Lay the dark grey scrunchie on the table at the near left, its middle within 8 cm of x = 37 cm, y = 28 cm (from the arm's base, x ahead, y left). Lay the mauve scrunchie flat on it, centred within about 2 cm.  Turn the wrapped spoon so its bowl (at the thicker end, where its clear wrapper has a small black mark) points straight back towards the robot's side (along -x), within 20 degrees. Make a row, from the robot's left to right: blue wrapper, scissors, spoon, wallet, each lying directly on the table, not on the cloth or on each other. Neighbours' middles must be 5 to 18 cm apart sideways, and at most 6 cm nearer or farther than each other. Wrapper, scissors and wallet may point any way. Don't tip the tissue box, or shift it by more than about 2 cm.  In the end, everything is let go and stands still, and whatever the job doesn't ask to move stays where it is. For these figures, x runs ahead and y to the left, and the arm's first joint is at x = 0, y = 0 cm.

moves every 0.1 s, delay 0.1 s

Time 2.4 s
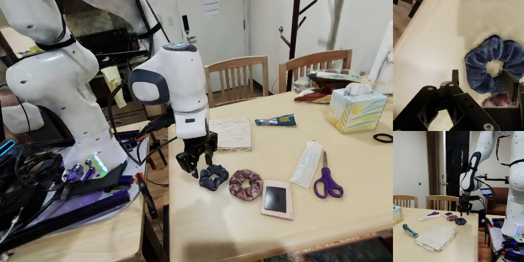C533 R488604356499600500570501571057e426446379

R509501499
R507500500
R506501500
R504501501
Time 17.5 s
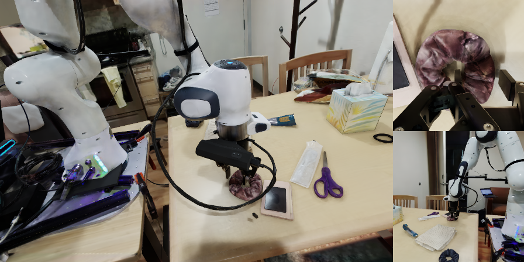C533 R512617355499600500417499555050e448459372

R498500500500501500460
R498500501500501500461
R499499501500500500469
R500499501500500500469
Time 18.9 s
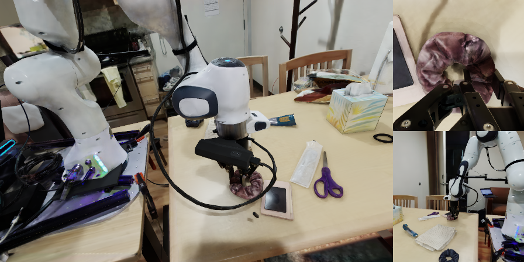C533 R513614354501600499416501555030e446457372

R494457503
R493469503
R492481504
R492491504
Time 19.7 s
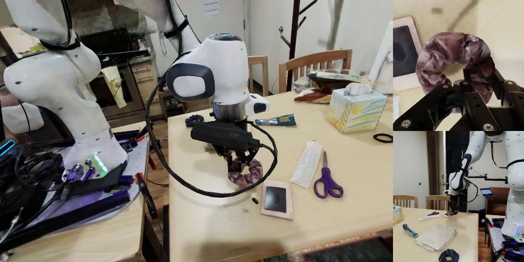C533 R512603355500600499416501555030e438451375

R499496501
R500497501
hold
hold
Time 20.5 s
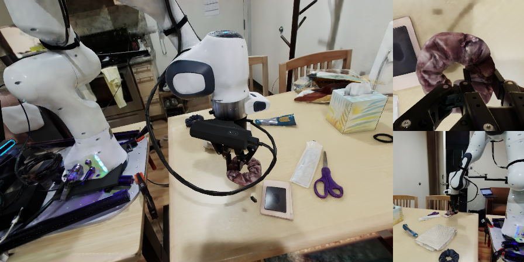C533 R512602355500600500417500555030e436451376

R486497537
R480495554500499500490
R473491571500498499490
R469489581
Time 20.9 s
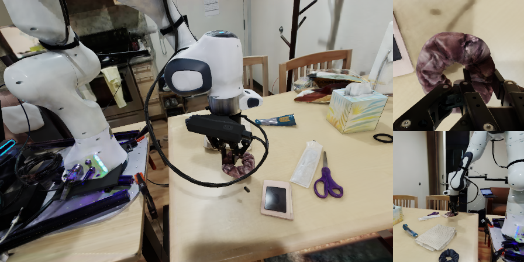C533 R508602365498600501416498553030e434449378

R467487584499498497490
R466487584499499497490
R466487583499499496490
R467487582499499496490
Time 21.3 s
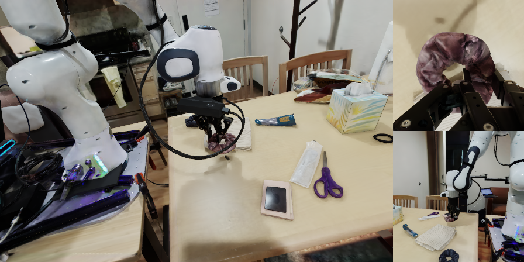C533 R498600391496600501414496550030e427446386

R468488582499499496490
R468488582500499496490
R469489582500499497490
R469489582
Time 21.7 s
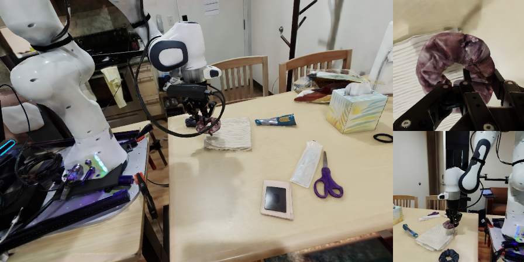C533 R487596420498600500412498547030e418443394

R468490582500499498490
R468490582
R471496580500499499490
R474502579500499500490
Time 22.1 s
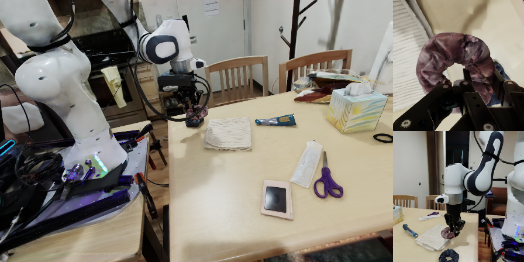C533 R477594442500600500411500545030e414443398

R482518560
R490534543
R498542525
R503545516
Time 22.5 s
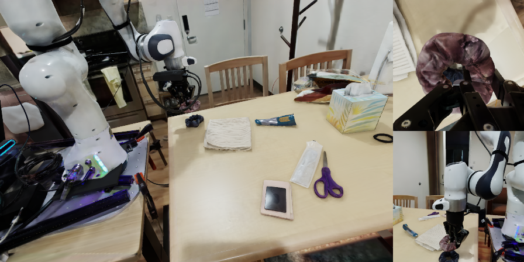C533 R470598458501600498410502543030e419445402

R505541512
R505535511
R504527512
R504522512
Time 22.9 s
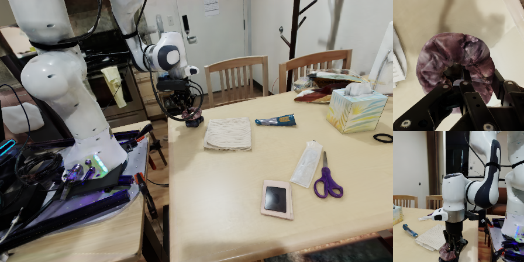C533 R470606458499600498410500544030e429449405

R504519511
R504519510
R503515509
R503512509
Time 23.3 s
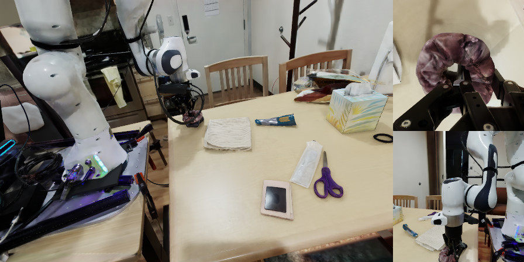C533 R470610459498600498410499544030e434451406

R503510509502499498516
R504508508502499498516
R503508508502500498516
R503508508502500499510
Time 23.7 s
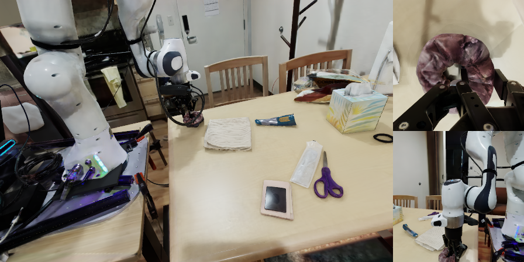C533 R470611459499600499410500544041e435452407

R502508506
R501506504
R501504502
hold
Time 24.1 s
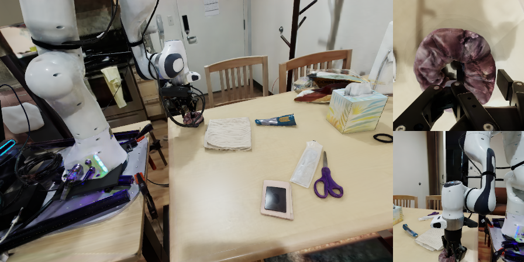C533 R471613461499600500410499544046e437454408

hold
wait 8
R498495495
R497492491
R496479491
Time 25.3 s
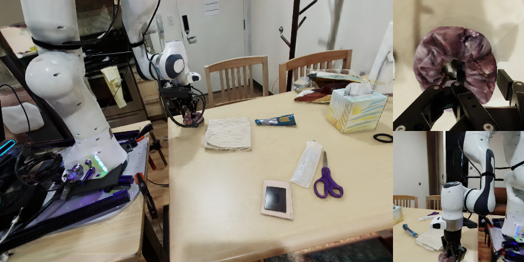C533 R471613461499600500410499544046e436453408

R496467491
R508454478
R521447464
R539457444498498500500
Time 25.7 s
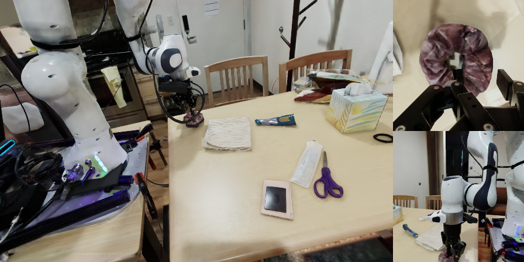C533 R473606461500600502411499545046e432450404

R550471431498497500500
R554486425498497501500
R555497425499497502500
R557501428499498503500
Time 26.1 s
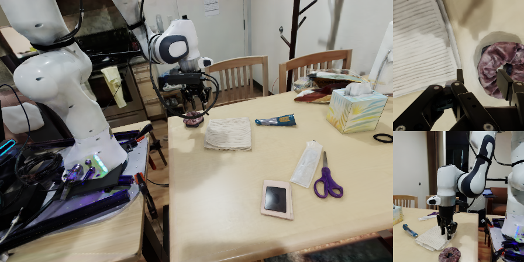C533 R492596439503600500410503544046e425446397

R560502432500497504500
R562504435500497504500
R564507437500496504500
R565509437500496504500
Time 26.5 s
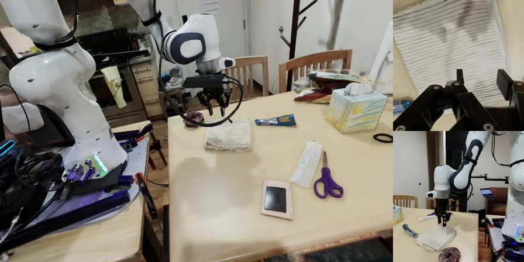C533 R510594417504600499410503544046e430447391

R566510437501496504500
R567510436501496504500
R568510436501496504500
R569510436501496504500
